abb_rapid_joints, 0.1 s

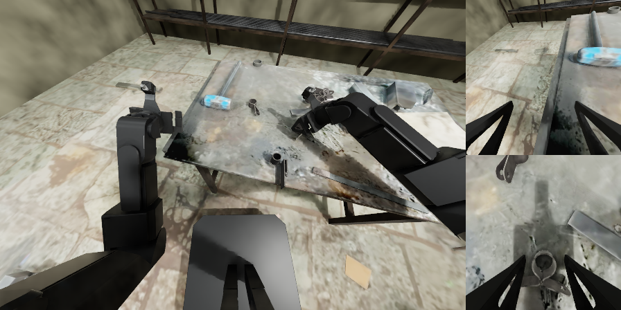R joints -29 44 34 -100 -53 4 68, 575 -235 27, 42 30 -85, 59 -81 1, 63. L joints 10 -12 3 116 5 -2 -70, 569 269 87, 83 8 -56, 0 -99 -15, 99. Torso joints 100. Base. Camera 218 28 420, 49 1 -87, -1 -100 -1
T_ROB_R: MoveAbsJ [-29.2,44.5,34.3,-99.9,-52.7,4.3,68.2], vmax, fine, tool0;
T_ROB_R: g_MoveTo 63.4;
T_ROB_L: MoveAbsJ [9.7,-11.7,2.7,116.3,4.9,-2.1,-70.3], vmax, fine, tool0;
T_ROB_L: g_MoveTo 99.1;
Set_torso [100.0];
Set_base [0.0,0.0,0.0];

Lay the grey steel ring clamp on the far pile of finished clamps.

T_ROB_R: MoveAbsJ [-28.9,44.5,34.3,-99.8,-52.5,4.3,68.2], vmax, fine, tool0;
T_ROB_R: g_MoveTo 63.8;
T_ROB_L: g_MoveTo 98.9;
